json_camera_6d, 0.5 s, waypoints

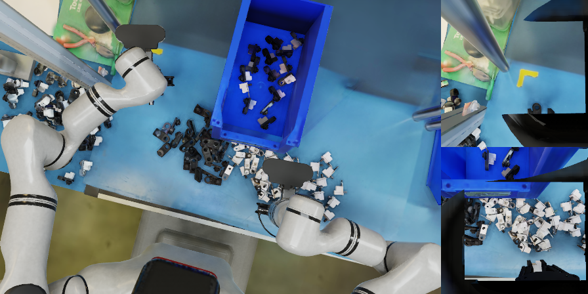R 126 155 904, -1 12 99, 98 19 -1, 22. L -162 -167 951, -6 -12 99, 100 -2 6, 38. Camera 979, 0 -5 -100
{"right": {"position": [0.126, 0.155, 0.904], "rotation": [0.187, -0.975, 0.120, 0.982, 0.187, -0.013], "gripper": 0.022}, "left": {"position": [-0.162, -0.167, 0.951], "rotation": [-0.012, -0.992, -0.122, 0.998, -0.019, 0.061], "gripper": 0.038}}

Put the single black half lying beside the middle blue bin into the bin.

{"right": {"position": [0.086, 0.052, 0.849], "rotation": [0.082, -0.995, -0.053, 0.995, 0.085, -0.055], "gripper": 0.000}, "left": {"position": [-0.164, -0.168, 0.971], "rotation": [-0.013, -0.993, -0.119, 0.998, -0.021, 0.062], "gripper": 0.000}}
